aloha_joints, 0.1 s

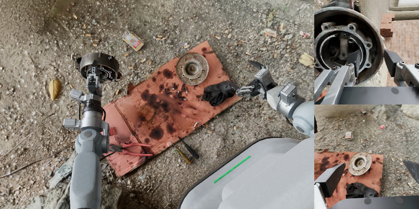R joints -114 74 29 123 11 -13 3, 308 -220 255, 82 10 -56, 12 -99 1, 101. L joints 22 -44 56 -65 -152 5 27, 620 176 230, 79 -54 -28, 23 -16 96, 40. Camera 281 149 1283, 9 -7 -99, -58 -81 0
[0.391, -0.769, 0.972, -1.142, -2.656, 0.091, 0.474, 0.39, -1.988, 1.283, 0.500, 2.142, 0.199, -0.235, 0.045, 1.00]

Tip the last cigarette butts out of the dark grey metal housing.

[0.391, -0.808, 0.928, -1.137, -2.692, 0.013, 0.442, 0.00, -1.988, 1.283, 0.500, 2.142, 0.199, -0.235, 0.045, 1.00]
